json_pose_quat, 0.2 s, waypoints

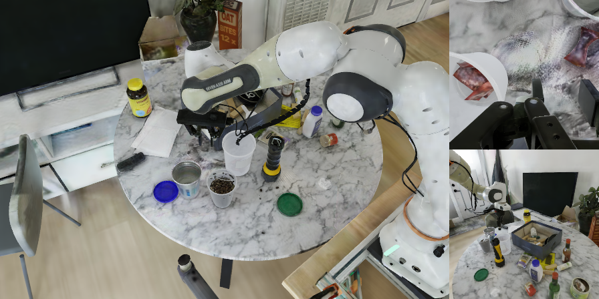R 615 239 158, -15 9 -98, 73 68 -5, 36. Camera -15 657 1091, 48 -38 -79, -62 -79 0
{"arm": {"position": [0.615, 0.239, 0.158], "rotation": [0.088, -0.398, -0.913, -0.009], "gripper": 0.036}}

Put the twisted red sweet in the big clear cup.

{"arm": {"position": [0.636, 0.265, 0.112], "rotation": [0.156, -0.539, -0.825, -0.069]}}
